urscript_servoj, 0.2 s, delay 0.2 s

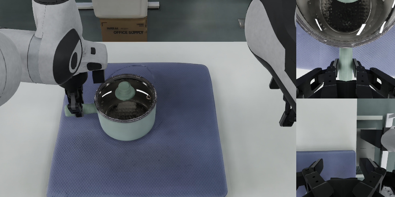R joints -1 -41 -1 -139 0 98 44, 333 -258 313, -1 0 -100, -100 1 1, 85. L joints 12 -8 -21 -139 -4 131 32, 465 173 128, 0 0 -100, -99 -12 0, 28. Camera -89 -12 839, 63 1 -77, 1 -100 0
servoj([-0.0123, -0.7130, -0.0124, -2.4273, -0.0065, 1.7038, 0.7707]) # right
rq_move(0) # right
servoj([0.2037, -0.1440, -0.3643, -2.4194, -0.0678, 2.2813, 0.5540]) # left
rq_move(172) # left

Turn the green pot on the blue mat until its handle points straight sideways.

servoj([0.1991, -0.1021, -0.3560, -2.3768, -0.0458, 2.2814, 0.6589]) # left
rq_move(255) # left
